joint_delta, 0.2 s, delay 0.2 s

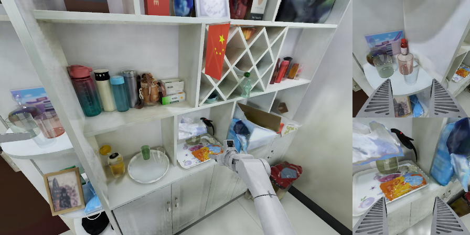R joints -68 0 0 -102 -1 -54 -1, 522 -242 143, 77 -3 -64, -2 -100 2, 119. L joints 135 36 -100 -137 -81 63 -22, 219 510 536, 84 -6 -53, -7 -100 0, 102. Base. Camera -104 27 788, 86 0 -51, 0 -100 0

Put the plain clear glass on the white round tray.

L497515521506497493524494 B500500500
